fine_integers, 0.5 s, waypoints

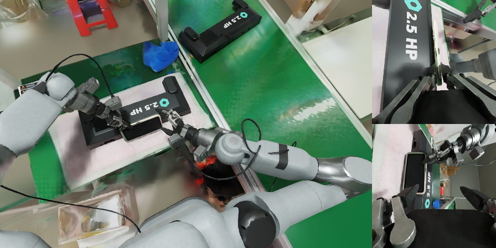R 418 -126 162, 79 50 -35, 41 -1 91, 100. L 467 -16 79, -39 -48 -78, -90 4 43, 11. Camera 137 -56 880, 29 -20 -94, -43 -90 7
41805,-12578,16229,13268,18512,14626,9964,46739,-1602,7936,18134,-16803,581,1102

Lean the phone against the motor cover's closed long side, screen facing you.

41811,-12581,16214,13279,18522,14604,10040,46678,-1699,7529,18112,-16782,599,0
